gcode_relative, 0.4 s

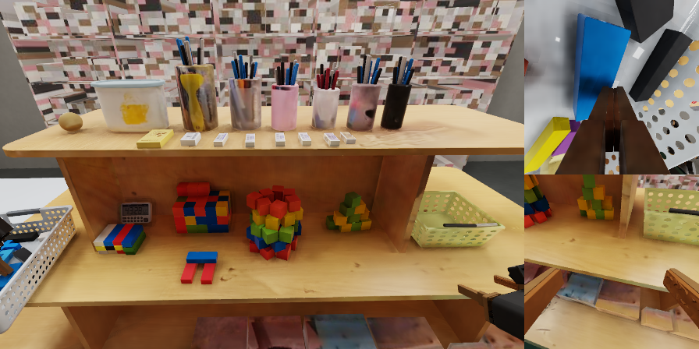R 437 -375 111, 85 24 -47, 26 -96 0, 72. L 524 599 36, -4 -55 -84, 49 -74 46, 0. Base. Camera 132 -3 482, 89 3 -45, 3 -100 -1

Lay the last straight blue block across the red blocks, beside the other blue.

T2 G91 G1 X-2.6 Y3.9 Z8.1 A24.5 B-10.7 C-8.0 S36.0
